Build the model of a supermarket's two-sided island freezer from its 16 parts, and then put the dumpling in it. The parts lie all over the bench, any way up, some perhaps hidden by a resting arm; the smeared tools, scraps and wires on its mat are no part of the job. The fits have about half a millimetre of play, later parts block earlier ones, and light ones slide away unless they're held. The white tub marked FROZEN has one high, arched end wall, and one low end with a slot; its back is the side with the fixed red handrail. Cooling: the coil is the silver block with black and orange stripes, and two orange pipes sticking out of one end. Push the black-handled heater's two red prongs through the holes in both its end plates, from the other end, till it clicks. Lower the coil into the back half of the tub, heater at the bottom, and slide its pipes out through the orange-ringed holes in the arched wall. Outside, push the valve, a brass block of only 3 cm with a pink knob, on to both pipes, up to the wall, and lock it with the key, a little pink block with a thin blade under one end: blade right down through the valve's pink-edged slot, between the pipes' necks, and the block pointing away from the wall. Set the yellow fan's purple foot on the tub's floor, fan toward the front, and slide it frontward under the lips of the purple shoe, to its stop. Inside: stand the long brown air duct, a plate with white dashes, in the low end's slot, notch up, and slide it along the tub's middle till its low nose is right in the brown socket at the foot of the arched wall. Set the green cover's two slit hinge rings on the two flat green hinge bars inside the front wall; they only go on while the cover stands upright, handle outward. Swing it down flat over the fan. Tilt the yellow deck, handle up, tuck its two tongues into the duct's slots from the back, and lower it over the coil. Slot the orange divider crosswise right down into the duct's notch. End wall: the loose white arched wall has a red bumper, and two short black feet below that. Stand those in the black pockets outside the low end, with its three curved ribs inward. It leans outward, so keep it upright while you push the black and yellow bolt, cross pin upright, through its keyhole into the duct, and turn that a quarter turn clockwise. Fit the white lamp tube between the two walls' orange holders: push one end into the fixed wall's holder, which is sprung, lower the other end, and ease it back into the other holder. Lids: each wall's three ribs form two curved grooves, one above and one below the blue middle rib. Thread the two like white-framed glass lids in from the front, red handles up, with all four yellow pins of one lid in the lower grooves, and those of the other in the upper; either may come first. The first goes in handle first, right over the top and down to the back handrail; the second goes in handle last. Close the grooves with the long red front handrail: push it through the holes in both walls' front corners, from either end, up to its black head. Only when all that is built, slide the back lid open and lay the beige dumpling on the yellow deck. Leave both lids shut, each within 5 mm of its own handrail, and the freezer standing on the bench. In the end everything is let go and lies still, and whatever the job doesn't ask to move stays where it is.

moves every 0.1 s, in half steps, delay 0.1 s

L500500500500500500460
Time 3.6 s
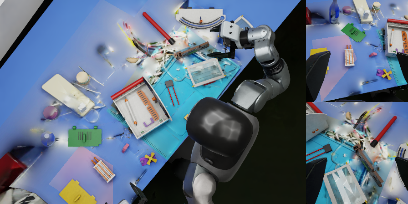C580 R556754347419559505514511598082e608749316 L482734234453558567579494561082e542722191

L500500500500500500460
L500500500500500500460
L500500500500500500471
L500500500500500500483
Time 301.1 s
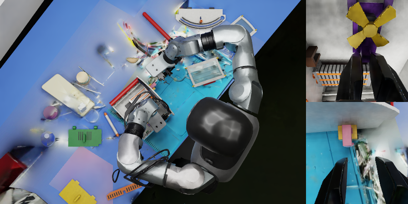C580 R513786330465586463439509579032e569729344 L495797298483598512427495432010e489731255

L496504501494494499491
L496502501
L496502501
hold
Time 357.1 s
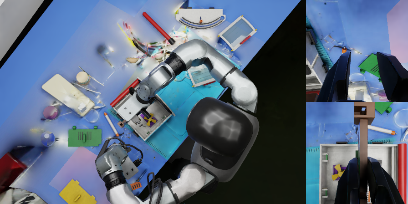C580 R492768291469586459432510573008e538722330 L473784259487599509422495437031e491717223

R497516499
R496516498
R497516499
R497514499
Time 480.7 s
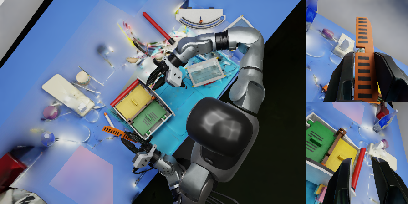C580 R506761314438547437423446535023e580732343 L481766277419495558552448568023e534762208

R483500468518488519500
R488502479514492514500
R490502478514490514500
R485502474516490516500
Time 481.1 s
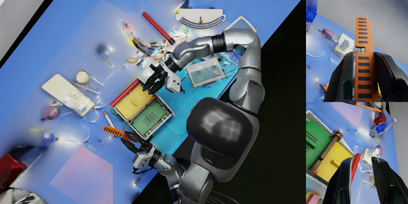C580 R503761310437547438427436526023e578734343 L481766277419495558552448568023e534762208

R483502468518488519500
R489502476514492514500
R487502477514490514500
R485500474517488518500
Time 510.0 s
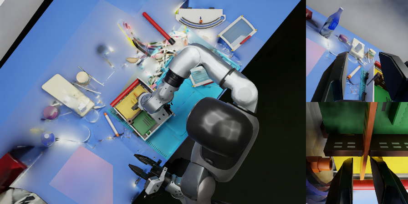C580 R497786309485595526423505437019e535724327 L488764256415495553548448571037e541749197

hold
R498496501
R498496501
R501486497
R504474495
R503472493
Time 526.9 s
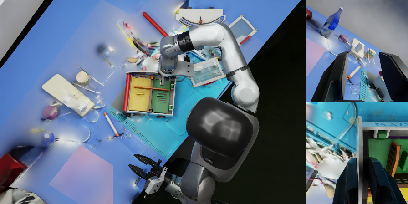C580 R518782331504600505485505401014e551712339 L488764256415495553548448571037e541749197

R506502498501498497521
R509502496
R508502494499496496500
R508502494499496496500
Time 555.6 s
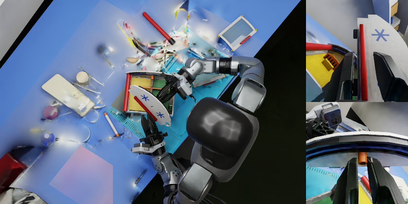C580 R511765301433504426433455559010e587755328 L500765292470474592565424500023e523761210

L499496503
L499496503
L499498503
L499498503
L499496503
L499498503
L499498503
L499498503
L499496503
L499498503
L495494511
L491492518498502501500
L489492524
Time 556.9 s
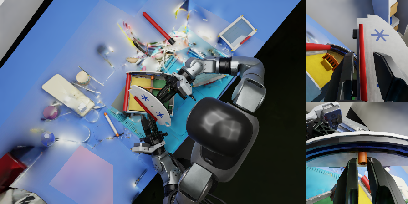C580 R511765301433504426433455559010e587755328 L500765293470474592565424499023e523761210

L491492523
L492492520
L494492513
L494494513
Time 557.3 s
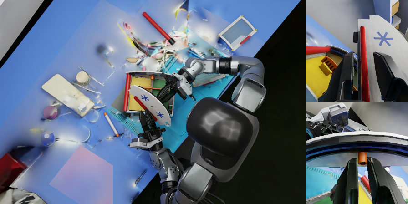C580 R511765301433504426433455559010e587755328 L499764296471475592565424499023e521762212

L494494516
L493492519
L494494516
L497496509
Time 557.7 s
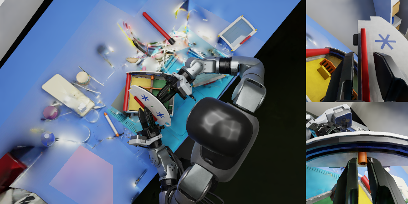C580 R511765301433504426433455559010e587755328 L498763299471475592564423499023e520763214

L499496506
L498496504
L499496503
L499496503
L499494503
L498494504
L498494504
L499494503
L499494503
L499494503
L498494504
L498494504
L499496503
L499496503
L499496503
L499496503
L499496503
L498496501
hold
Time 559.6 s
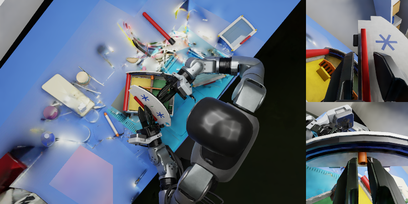C580 R511765301433504426433455559010e587755328 L498763300471475592565424499023e520763214

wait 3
L498498501501500502477
L498498501501500502477
L498498501500500500491
L500498500500500500492
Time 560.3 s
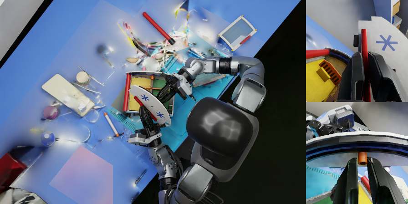C580 R511765301433504426433455559010e587755328 L497763300471475592565424500008e520763215

L500498500500500500492
L500498500501500502492
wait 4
R500500500500500500524
R500500500500500500524
R500502500499500498517
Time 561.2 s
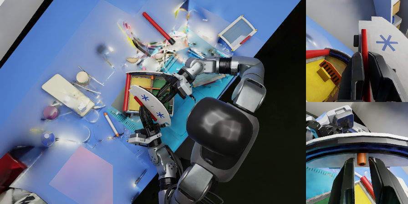C580 R511764301432504426433454559023e587755328 L497763300471475592565424500008e520763215

hold
hold
hold
hold
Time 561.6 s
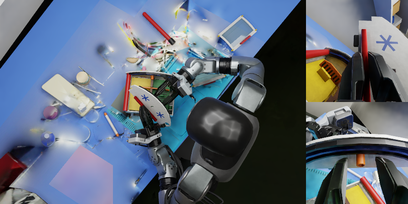C580 R511764301432504426433455559032e587755328 L497763300471475592565424500008e520763215

R505502504
R509502506
R511502509
R512500511
R511502512
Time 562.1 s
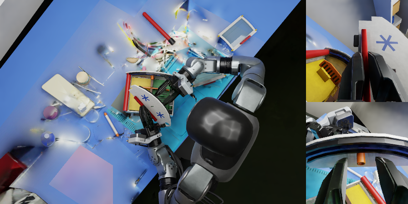C580 R512764301433503426433455559032e588755328 L497763300471475592565424500008e520763215

R509502511
R508504509
R508504509
R508504509
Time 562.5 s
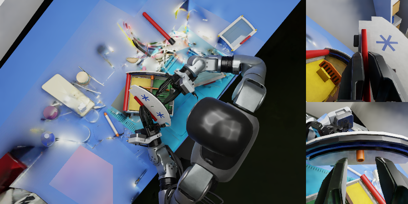C580 R513764303433503426433455559032e589754328 L497763300471475592565424499008e520763215

R509504511
R509504511
R509502511
R509502511
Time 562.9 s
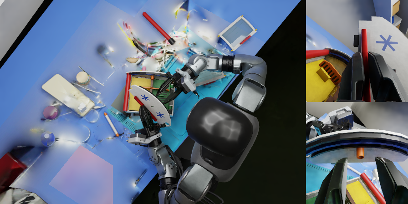C580 R514764304433503426433455559032e590754329 L497763300471474592565424499008e520763215

R509502511
R508504509
R508504509
R507504507
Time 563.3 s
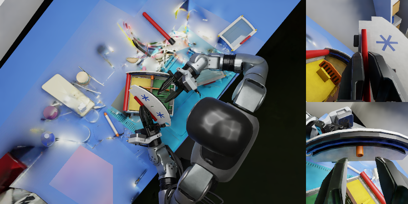C580 R515764305433503426433455559032e590753329 L497763300471474592565424499008e520763215

R504504507
R503504505
R502504503
R502502503
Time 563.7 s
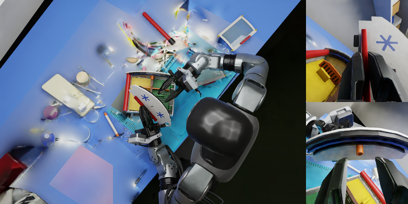C580 R516764305433503426433455559032e591753329 L497763300471474592565424499008e520763215

R502504503
R502504503
R502504503
R502504503
R502502503
R502502503
R502502503
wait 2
L488504496500494493492
L477506494498486487492
L466510489498478482492
L474508491498482487492
L475512488498484487492
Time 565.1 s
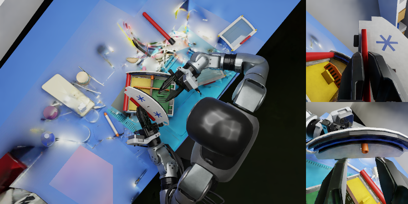C580 R516764306432504426433455559032e591753329 L494763299464477590560420504008e521764215

L474514486499482484492
L469516482497480481492
L477512487497484485492
L477514484498484487492
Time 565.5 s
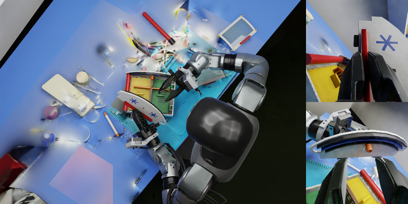C580 R516764306432504426433455559032e591753329 L490765297452481586552415510008e523765215

L476518482497484485492
L474520479498482482492
L479516483497484485492
L481516482497484485492
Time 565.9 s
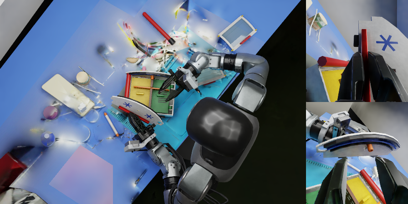C580 R516764306432504426433455559032e591753329 L485768294443486581543411515008e524765215

L482518481496484483492
L480522477497482481492
L482518481499486484492
R500498500515496504500 L489512488499492491492
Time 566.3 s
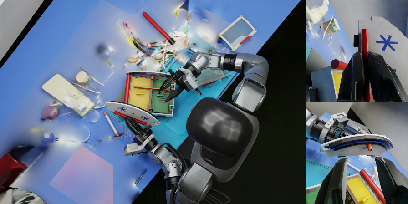C580 R516764306432504426433455559032e591753329 L482771291434494575532407520008e526766215

R503496501532492508500 L496508493
R502498499544490509500 L501504497
R501496497545490511500 L501504497
R496496498547490512500
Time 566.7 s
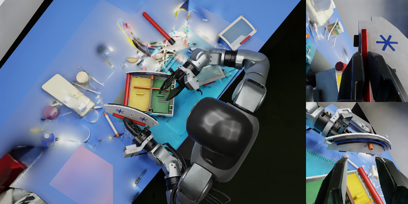C580 R517764307435513425432446550032e591751331 L480772290431496572527406521008e527766215

R493494497547490512500
R489494498547490512500
R485492496545492511500
R484492494547492509500
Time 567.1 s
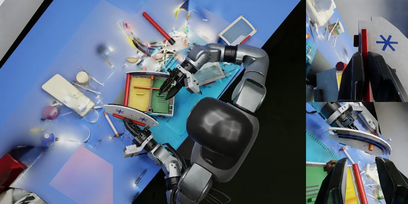C580 R516762307439530427434429526032e589747334 L480772290431496572527406521008e527766215

R483492492548492511500
R480494492548492511496
R476494492548492511500
R476494492547492509495
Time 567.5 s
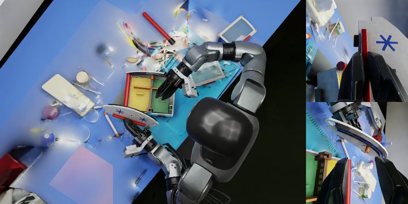C580 R513760306440544433438422504031e587745336 L480772289431496572527406521008e527766215

R474496491547492509500
R474496491547494509500
R472496490547494509500
R472496490545494511500
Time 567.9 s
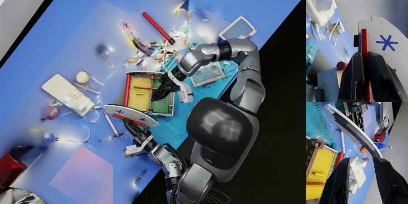C580 R508758303441559445444421475027e579743339 L480772289431496572527406521008e527766215

R471496493543494510500
R479498497529498507500
R481498496528498506500
R478498496529496507500
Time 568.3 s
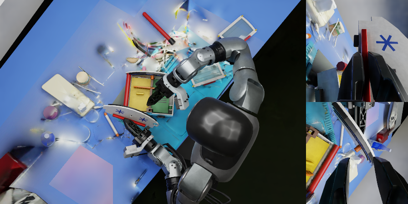C580 R504756302441568456449426455027e572742340 L480772289431496572527406521008e527766215

R477494494530496509500
R479498497530498509500
R479496497528498510500
R479494497527496508500
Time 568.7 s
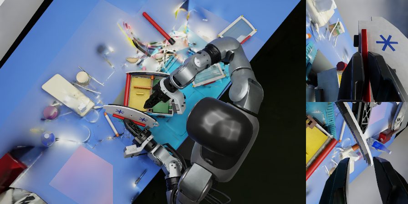C580 R502756300440572466453434442027e566741340 L480772289431496572527406521008e527766215

R482496498522498507500
R483496499522498507500
R481496501522498507500
R480494499523498509500
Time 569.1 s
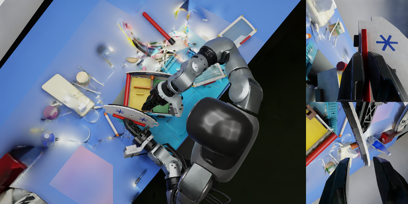C580 R500756299439574473456440433027e562741339 L480772289431496572527406521008e527766215

R483496499520498508500
R484496501517500508500
R484494501517498508500
R483494499520498508500
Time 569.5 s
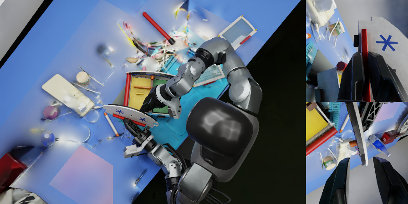C580 R498755298438576480460448425027e558740339 L480772289431496572527406521008e527766215

R484494501520498508500
R484496501521498510500e480480499
R484496501520498508500e481478501
R483496499520498508500
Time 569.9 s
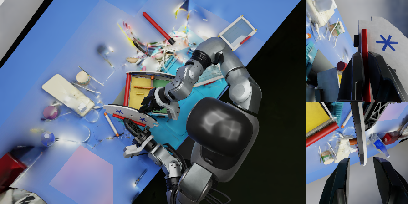C580 R497755298436576488463456418027e555738338 L480772289431496572527406521008e527766215

R483496499521498510500
R482494502524498511500
R482494502524496511500
R484492501516498509500
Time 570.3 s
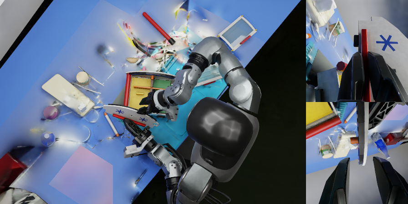C580 R495756298434575495466465413027e552736338 L480772289431496572527406521008e527766215

R487492502508500509500e491482501
R489490502504502507500e495484503
R491488501502500506500
R492490498
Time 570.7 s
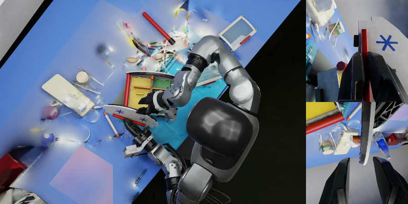C580 R495756298434575499467469411027e551734338 L480772289431496572527406521008e527766215

R491488497500500507500
R490488499502500506500
R490488499502500506500
R490490499
R490490499
R490488499
R490488499502500506500
R490488499502500506500
R490488499502500506500
R493490500
R494494499501500504500
R498498501501500502500
hold
R497496499
R497496499e499488503
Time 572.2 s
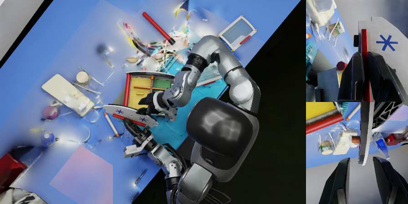C580 R495756298434575498468469410027e551734338 L480772289431496572527406521008e527766215

R496496501e499488503
R497496499
R496496498
R496494501
